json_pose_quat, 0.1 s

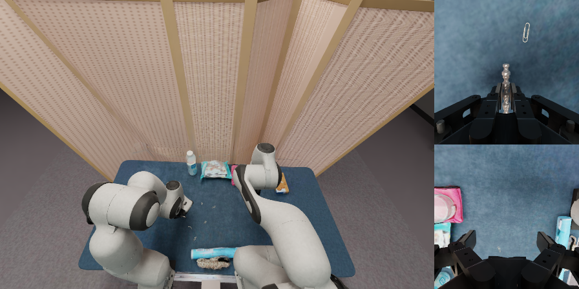R 336 -253 324, 1 -1 -100, -100 -1 -1, 85. L 306 163 39, -7 0 -100, -89 45 7, 11. Camera -119 -44 1171, 67 -2 -74, -1 -100 2
{"right": {"position": [0.336, -0.253, 0.324], "rotation": [0.002, 0.709, -0.705, 0.006], "gripper": 0.085}, "left": {"position": [0.306, 0.163, 0.039], "rotation": [0.030, 0.524, -0.851, -0.021], "gripper": 0.011}}

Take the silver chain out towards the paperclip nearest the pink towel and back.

{"left": {"position": [0.297, 0.176, 0.037], "rotation": [0.029, 0.522, -0.852, -0.013], "gripper": 0.000}}
